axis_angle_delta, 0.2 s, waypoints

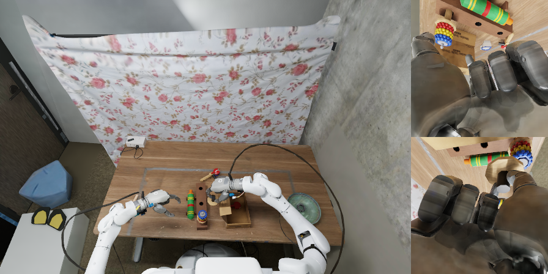R 421 15 255, -10 17 -98, -72 -69 -5, 16, tips -54 -150 232, -53 -175 233, -29 -144 135, -8 -146 131, 11 -151 124. L 386 221 211, -12 -46 -88, 94 -34 5, 62, tips -75 131 225, -76 204 225, -32 151 125, -12 153 123, 9 160 116. Camera -103 62 1332, 67 0 -75, 0 -100 0

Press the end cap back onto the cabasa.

right position: -1.5 2.4 -2.0; rotation: -0.02 0.01 1.00 2.9; gripper: 0.0; thumb: 0.0 0.1 0.0; index: 0.0 0.0 0.0; middle: 0.0 0.0 0.0; ring: 0.0 0.0 0.0
left position: 0.0 0.0 0.0; rotation: -0.31 0.23 -0.92 0.1; gripper: 6.5; thumb: 0.0 0.0 0.0; index: 0.0 0.0 0.0
